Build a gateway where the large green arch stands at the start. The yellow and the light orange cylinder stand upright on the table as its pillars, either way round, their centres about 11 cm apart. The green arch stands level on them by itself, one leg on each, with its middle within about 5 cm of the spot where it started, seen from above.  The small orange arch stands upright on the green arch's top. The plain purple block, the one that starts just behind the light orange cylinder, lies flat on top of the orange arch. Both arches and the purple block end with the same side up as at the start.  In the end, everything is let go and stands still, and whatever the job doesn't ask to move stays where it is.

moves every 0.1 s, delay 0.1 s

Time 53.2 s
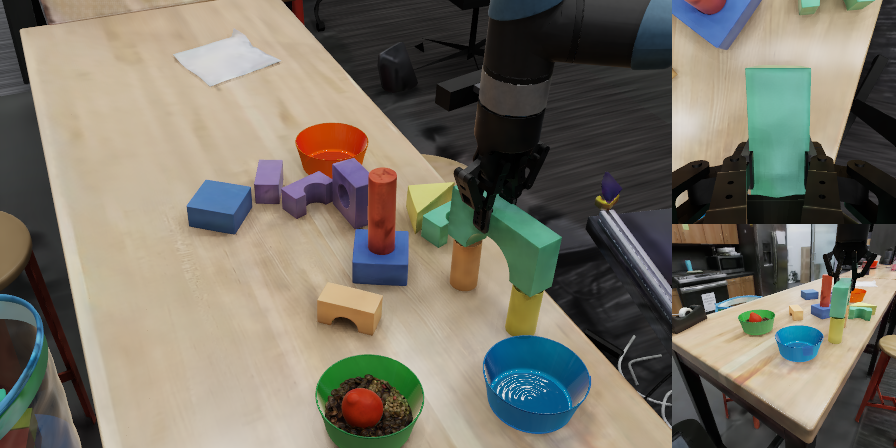C537 R549650449499600500583500556029

R502504500500500499514
R501504500500500499512
R501503500500500499512
R501503500500500499512
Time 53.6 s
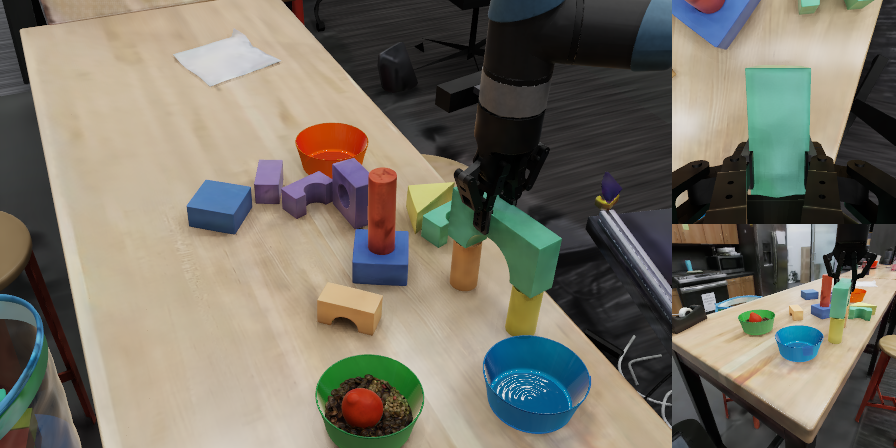C537 R549650449499600500583500556031

R501502500500500499508
hold
hold
hold
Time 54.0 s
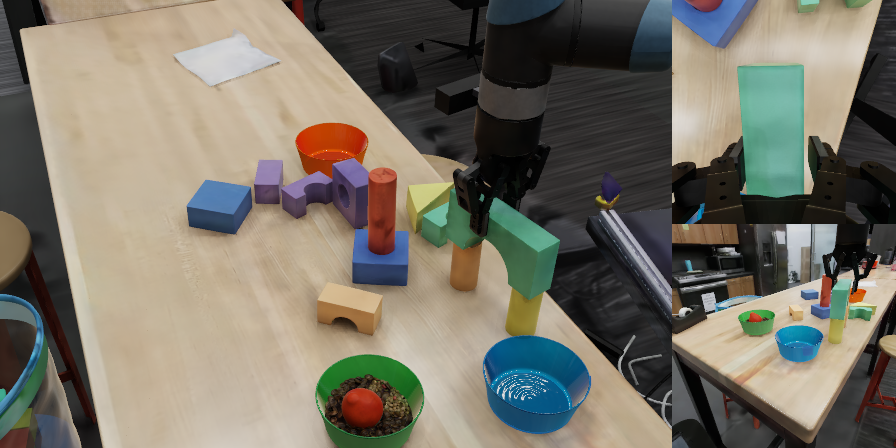C537 R549651449500600500583500556041

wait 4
R500493500500500501523
R500487500500500501523
R499482500500500501523
R499477500500500501522
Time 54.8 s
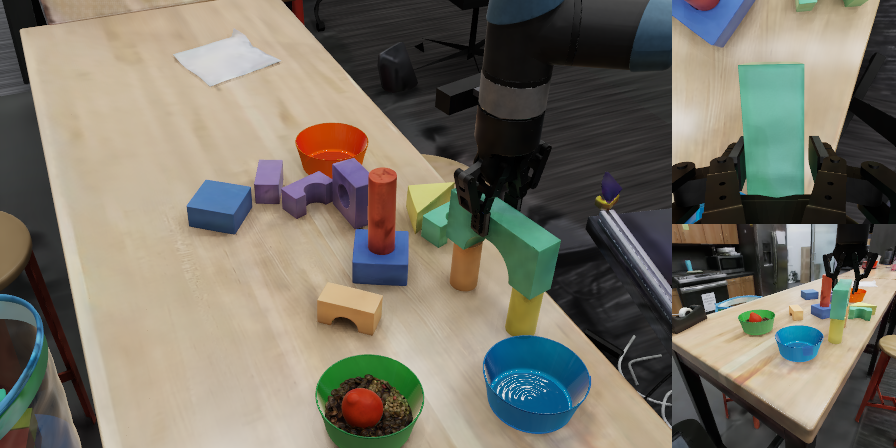C537 R549650449501600500583499556049

R499475500500500501508
R499473500
R499474500
R499474500
